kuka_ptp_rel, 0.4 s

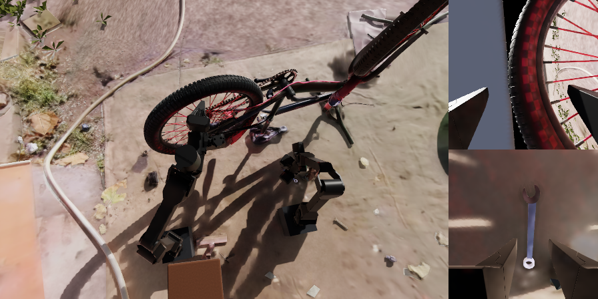R joints -11 105 42 -27 0 -44, 248 -358 49, 0 -1 -100, 55 -83 0, 33. L joints -42 87 108 -17 -23 98, 375 67 648, 95 -32 6, 9 8 -99, 86. Camera 20 64 1237, 34 -6 -94, -19 -98 0

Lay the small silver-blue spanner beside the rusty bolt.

R: PTP_REL {A1 -0.15, A2 0.84, A3 -0.28, A4 1.14, A5 0.00, A6 -0.10}
R: GRIP(33.1)
L: GRIP(85.6)
